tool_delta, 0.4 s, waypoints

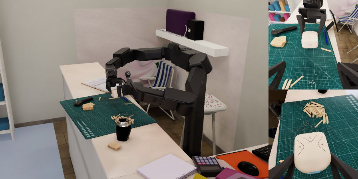R -123 666 1781, 23 62 -75, -96 1 -29, 63. L -54 613 1651, -36 44 82, 91 0 41, 99. Camera 772, 0 34 94, 100 0 0

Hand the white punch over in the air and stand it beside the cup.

R508493500502501498490 L506492534493500504501
